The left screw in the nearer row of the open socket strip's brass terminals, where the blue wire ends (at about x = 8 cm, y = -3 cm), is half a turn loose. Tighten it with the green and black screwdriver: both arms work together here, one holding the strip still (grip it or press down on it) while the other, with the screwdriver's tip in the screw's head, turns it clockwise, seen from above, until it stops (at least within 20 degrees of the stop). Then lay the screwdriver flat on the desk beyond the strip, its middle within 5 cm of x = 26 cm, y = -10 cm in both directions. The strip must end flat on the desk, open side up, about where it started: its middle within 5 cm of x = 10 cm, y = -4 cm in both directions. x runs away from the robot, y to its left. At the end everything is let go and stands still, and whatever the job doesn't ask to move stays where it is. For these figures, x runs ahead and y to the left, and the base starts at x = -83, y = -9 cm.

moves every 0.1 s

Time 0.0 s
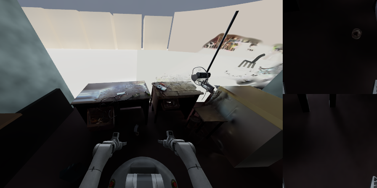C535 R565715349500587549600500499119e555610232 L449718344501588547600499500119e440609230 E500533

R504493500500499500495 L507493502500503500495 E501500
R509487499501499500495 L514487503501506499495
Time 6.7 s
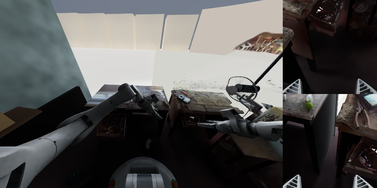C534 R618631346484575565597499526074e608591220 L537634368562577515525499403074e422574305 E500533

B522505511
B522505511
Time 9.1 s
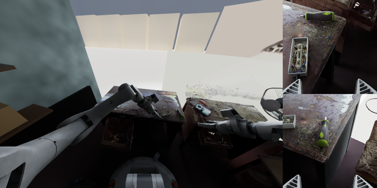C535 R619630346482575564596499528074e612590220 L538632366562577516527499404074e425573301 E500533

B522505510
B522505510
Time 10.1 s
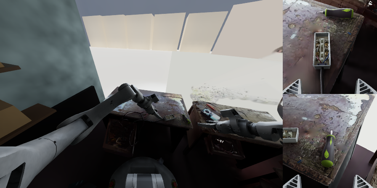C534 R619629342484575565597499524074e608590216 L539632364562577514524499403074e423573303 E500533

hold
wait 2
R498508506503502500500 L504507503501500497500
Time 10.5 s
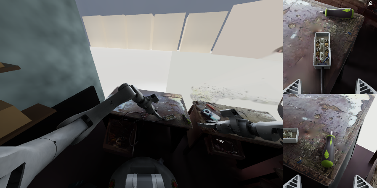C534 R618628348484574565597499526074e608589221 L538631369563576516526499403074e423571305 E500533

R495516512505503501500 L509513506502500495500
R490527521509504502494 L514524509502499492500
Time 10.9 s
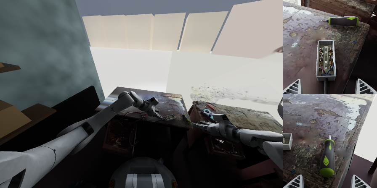C534 R615638354486567573598498521067e597596218 L543637373570569519526499404074e423578300 E500533

R492527524511506503500 L516528509502498491500
R495519517507504502500 L511518507501499494500
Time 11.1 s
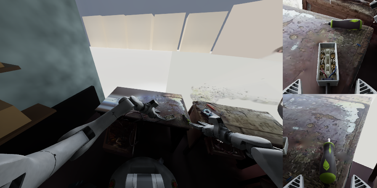C534 R613645360488560579599498517067e589599217 L547643375575563520527499404074e425582297 E500533

R497512511504503501500 L506513504501499497500
R499504506 L503506503
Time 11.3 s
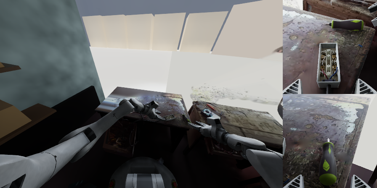C534 R612647361489559580599499515067e587600217 L548645375576562521528499404074e426583296 E500533

R499501503 L500504500
R500499502 L499502500
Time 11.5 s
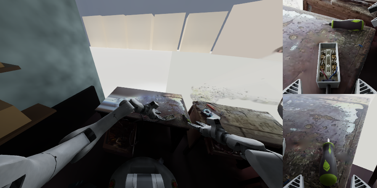C534 R612647361489558580599499515067e586600217 L549645375576561521528499404074e426584296 E500533

R500499502
R500499502
R499499502
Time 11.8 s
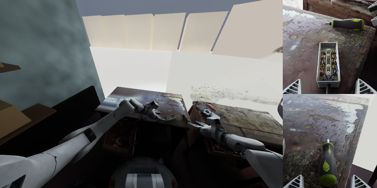C534 R612647361489558581599499515067e586600217 L548645375576562521528499404074e426584296 E500533

hold
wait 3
R499504506503499501495 L504503502500500497500
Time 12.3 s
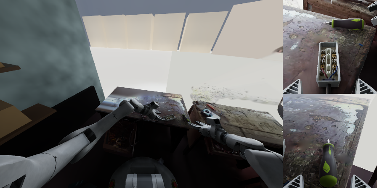C534 R612647362489557581599498515066e586601217 L549645376576561522528499404074e426584295 E500533

R499507512506499501495 L509507504501500495500
R498512520509500502494 L516514505501500493495
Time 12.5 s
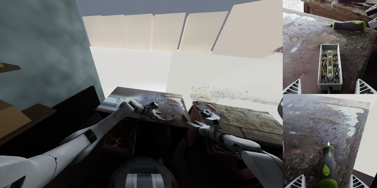C534 R612649365488553584599498515061e584602218 L551647377578558523528499404073e427585295 E500533

R496514525511500503500 L522517505502500491495
R497514524511500502494 L522518504502500491500
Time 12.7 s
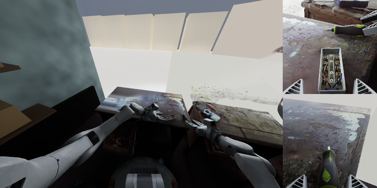C534 R611652370487547587599499515057e581603221 L555650379582552524528499404069e430587294 E500533

R498512522511500502500 L519518502502500491500
R498510516509500502500 L514514502501500493500
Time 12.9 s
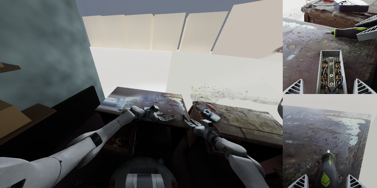C534 R610654374486540591599499515054e579605224 L558653379585547525528499404069e433588294 E500533

R498509512507500501500 L511513500501500494500
R499506508505500501500 L508508499501500496500
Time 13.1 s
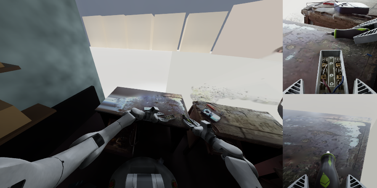C534 R610656376486536592599499515054e577605226 L560655380586544525528499404069e435589294 E500533

R499503505503500501500 L505506498
R499501502501500500495 L503503499500500499494
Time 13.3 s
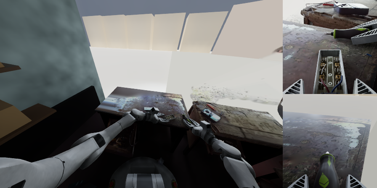C534 R610656377486535593599499515053e577606227 L560656380587543525528499404067e436589294 E500533

R499500500500500500495 L501502499500501499494
hold
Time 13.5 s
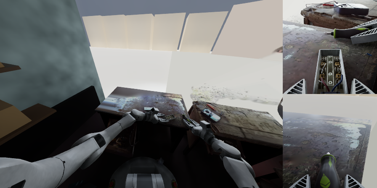C534 R610656377486534593599499515049e577606227 L560656380587542525528499404062e437589294 E500533

hold
R500502499 L502499499
